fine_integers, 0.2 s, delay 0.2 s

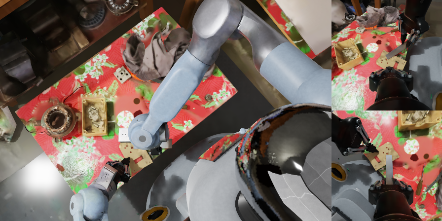R 244 52 43, -7 -10 -99, 77 -63 0, 26. L 275 166 17, 22 -53 -82, -93 -37 -1, 0. Camera 113 129 1287, 17 -13 -98, -62 -78 0
24399,5169,4303,27871,13176,-1667,2600,27524,16588,1694,22397,-15273,7154,0

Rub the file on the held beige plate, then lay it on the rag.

24006,4790,4070,27819,13259,-1659,0,27373,16700,1499,22453,-15242,7089,0
